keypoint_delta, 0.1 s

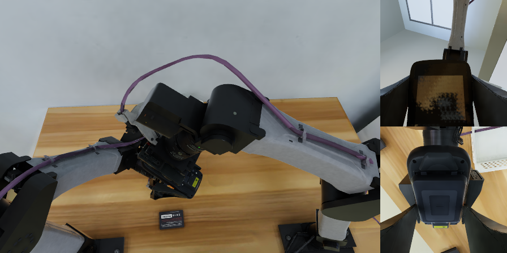R -20 485 198, -43 88 18, 43 3 90, 59. L 18 545 178, 90 12 -43, 43 1 90, 75. Camera 742, 3 85 53, 100 -4 0

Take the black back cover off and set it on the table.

R511479496510498541474495466 L499501501482498465518499539
